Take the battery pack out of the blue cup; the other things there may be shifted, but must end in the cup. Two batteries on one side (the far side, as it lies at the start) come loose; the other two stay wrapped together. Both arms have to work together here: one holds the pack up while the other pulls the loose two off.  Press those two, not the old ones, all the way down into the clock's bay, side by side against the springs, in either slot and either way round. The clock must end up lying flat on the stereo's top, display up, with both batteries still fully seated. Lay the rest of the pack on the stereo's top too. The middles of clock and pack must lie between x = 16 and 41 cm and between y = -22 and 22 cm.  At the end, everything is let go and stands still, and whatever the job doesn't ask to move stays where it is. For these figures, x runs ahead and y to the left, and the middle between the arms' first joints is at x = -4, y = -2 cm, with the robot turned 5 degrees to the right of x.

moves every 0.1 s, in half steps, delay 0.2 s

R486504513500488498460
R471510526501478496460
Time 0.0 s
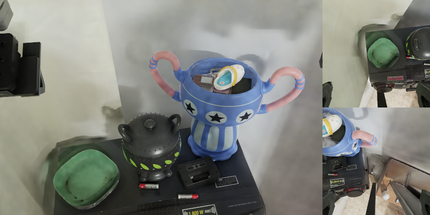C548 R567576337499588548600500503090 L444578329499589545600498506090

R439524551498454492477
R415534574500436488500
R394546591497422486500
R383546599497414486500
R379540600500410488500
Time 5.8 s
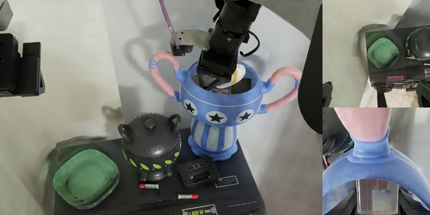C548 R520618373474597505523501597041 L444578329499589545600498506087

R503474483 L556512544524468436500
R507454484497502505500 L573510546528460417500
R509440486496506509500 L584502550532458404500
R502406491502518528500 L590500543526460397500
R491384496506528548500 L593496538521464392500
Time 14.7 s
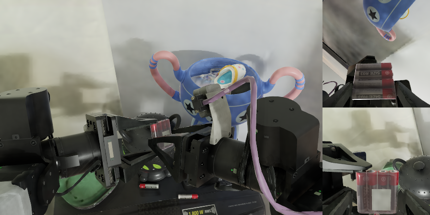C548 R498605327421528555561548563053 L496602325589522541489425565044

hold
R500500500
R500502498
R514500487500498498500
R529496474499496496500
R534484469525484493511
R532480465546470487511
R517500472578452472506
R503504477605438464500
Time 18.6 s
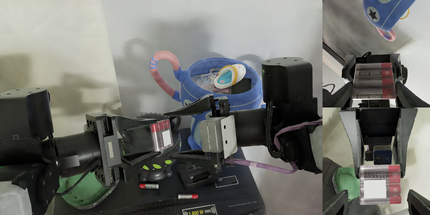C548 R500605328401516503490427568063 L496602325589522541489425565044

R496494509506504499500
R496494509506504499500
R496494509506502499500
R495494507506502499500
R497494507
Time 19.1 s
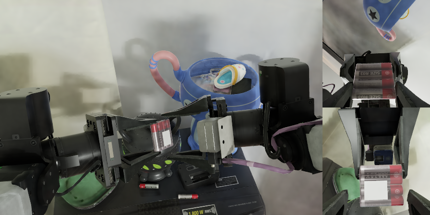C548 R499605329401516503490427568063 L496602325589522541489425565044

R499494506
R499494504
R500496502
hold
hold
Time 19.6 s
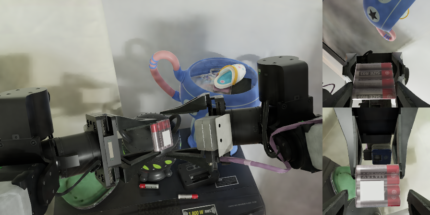C548 R499605330401516504491426567063 L496602325589522541489425565044

hold
R500498500502500500472
R500498500500500500472
R500500500500500500485
R500500500500500500492
R500500500500500500492
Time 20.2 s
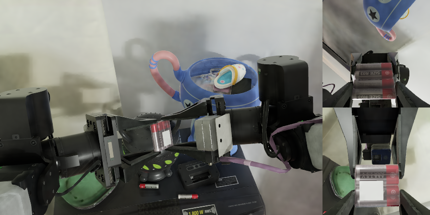C548 R499605330401516504491426566044 L496602325589522541489425565044

R500500500500500500492
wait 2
R500500498
hold
R509506506
R519514514500498500490
R527520523
R535528530
R540532537
R541532541496508499490
R519522512
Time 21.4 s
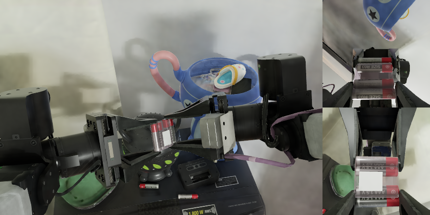C548 R501606333401516503490424565044 L496602325589522541489425565044

R507514496495496503490
R502508491495494503490
R500508492495494503490
R500508492492496502490
R500508492492496502490
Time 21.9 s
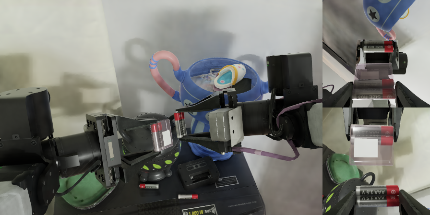C548 R505608337402517507491423564044 L496602325589522541489425565044

R501508494492496502490
R501504496495498503490
hold
hold
hold
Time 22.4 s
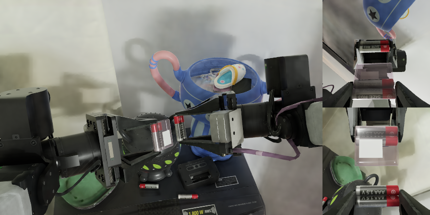C548 R505609336401516504490425566044 L496602325589522541489425565044

hold
hold
R502504498
R502504498
hold
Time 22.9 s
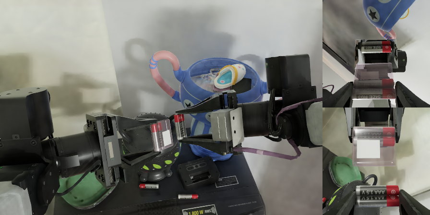C548 R505609337401516504491425566044 L496602325589522541489425565044

hold
hold
R501500506496508499490 L500502498
R502500512492516500490 L501504496502502502490
R505504513485526499490 L498514490517510513490
R506504517484534499490 L497526484533520522490
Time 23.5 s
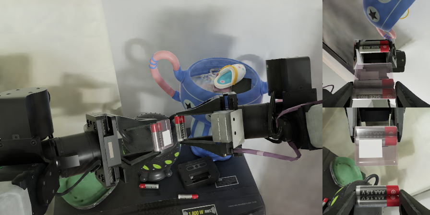C548 R505610336401515505492427568044 L496602325589522541489425565044

R511506522478548500490 L491542477548530533490
R514510530471558500490 L487554474559540541490
R520516531465568499490 L484560473571546547490
R521518532463572499490 L483564469580550551490
R527526531459576500490 L481568467591556557490
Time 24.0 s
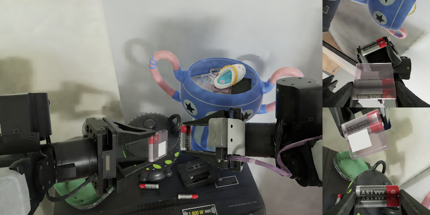C548 R508616335405520524508442581044 L493608324589529535509413548044

R531532531457578499490 L478572470599562564490
R535534530457580499490 L473580477608566572490
R538534527456580497490 L469586480618570578490
R541542522454582497490 L465590480621572584490
R544548518452582495490 L463592481621572584490
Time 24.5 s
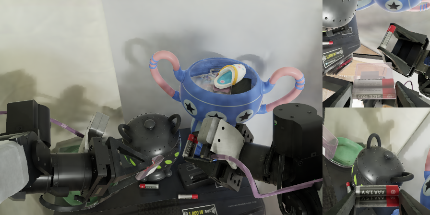C548 R511623335421533551540465585044 L489620321586543527547412490044

R547550513452582495490 L463596481615568583490
R549548512454582495490 L463588489616566580490
R549542512456582495490 L462594504604554571490
R544532516458580496490 L462602516592544559490
R533524524467576499490 L468612521559528539490
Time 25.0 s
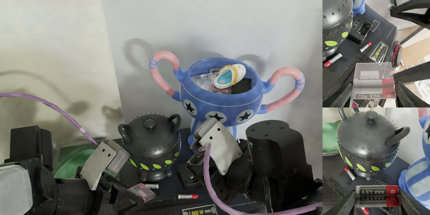C548 R515633334447554565572487569044 L483636317573561531557469424044

R528528527469572500490 L474614522535516523490
R520542529478556500490 L480592520521508512490
R511542534488544502490 L486572513514504507490
R504540538498528502490 L491548508511502506490
R495530546509518504490 L498538498505502503490
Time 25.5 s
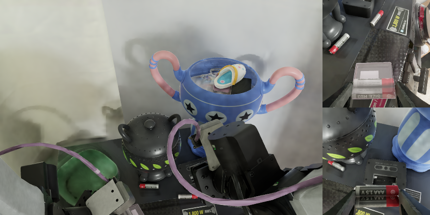C548 R519643334473572563592500540044 L479658317567565535549496413044

R488516549515512505490 L502526489
R489510547519508504490 L503518483496502501490
R492504540516506501490 L503510483496502501516
R499502533514506499490 L504510481494502499516
R502494528514506499490 L504510481494502499511
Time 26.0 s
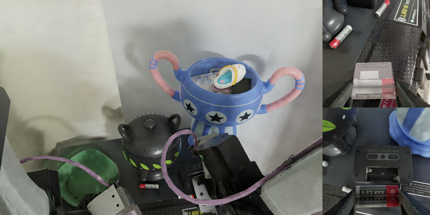C548 R519655336478577560594502533044 L478662318567565537549500413045

R501486526514506499490 L504510481494500499500
R501484524514504497490 L504510481494500499500
R504486522512504498490 L504510481494500499500
R504488520509504496490 L503508487
R506488519509504496490 L501504494
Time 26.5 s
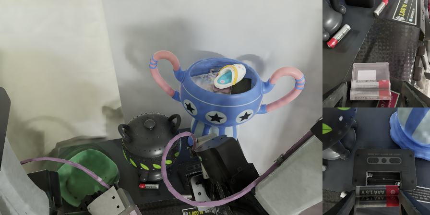C548 R518656337477576561595502532044 L478663317567565536548499413058

R503490516507504496490
R501492514507502496490
R500494510
R497494507
R497494505
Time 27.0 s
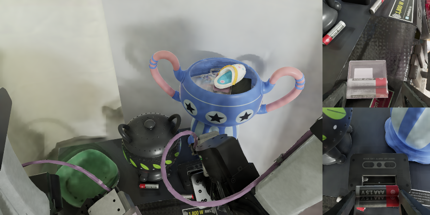C548 R519655339480574564595500530044 L479664316567565535548497413058

R496496503
hold
hold
hold
R496502503 L499486486494502499500
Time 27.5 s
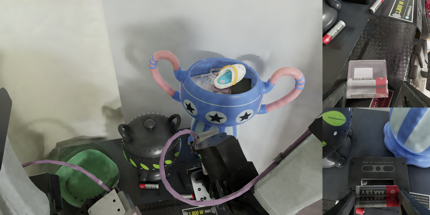C548 R519655340480573565595499530044 L479664316567565535548497413058

R497504505500500502490 L498474472489502496500
R496506509 L487450476485498499500
R498512509 L480436482484494499500
R498514509 L461422510478484504500
R498514509 L447416529473472508500
R497512507 L439400531469464510500
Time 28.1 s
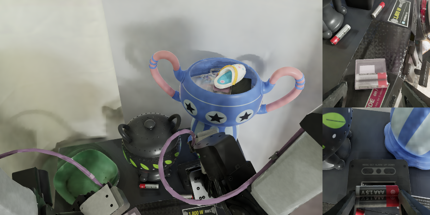C548 R519656341480573565595499530044 L475656315565567536551496414058

R499510504 L437388521466458511500
R498510502 L445378499467456509500
R498510502 L452374483469456508500
R498510500 L463386469475462505500
R498510500 L473398467480466504500
